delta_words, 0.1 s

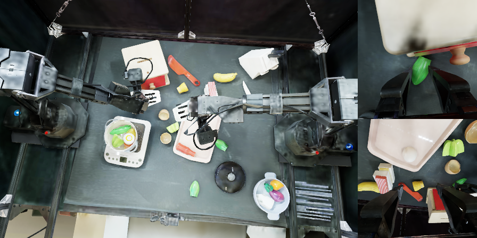R 51 736 248, -6 96 27, -96 2 -27, 62. L -148 838 325, -8 87 49, 99 0 17, 30. Camera 854, 0 96 27, 100 0 0

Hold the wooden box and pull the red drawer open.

R right 0 tipaway 0 open 1 L left 25 down 3 near 12 tipnear 1 ccw 1 tipleft 1 close 3
